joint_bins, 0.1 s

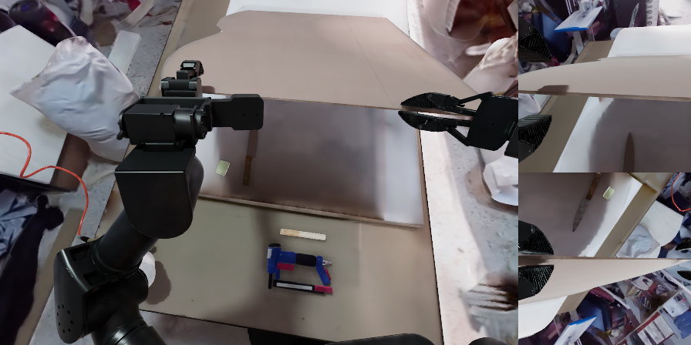R joints -110 -91 69 -131 -48 35 43, 462 -240 521, 71 54 -46, 65 -25 72, 12. L joints -89 36 -53 -104 -39 39 -93, 616 154 524, 76 -11 -64, -62 20 -76, 62. Camera 229 94 948, 38 -5 -92, -23 -97 -5

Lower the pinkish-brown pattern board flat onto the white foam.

128 128 128 128 128 128 128 0 128 128 129 128 128 128 129 151
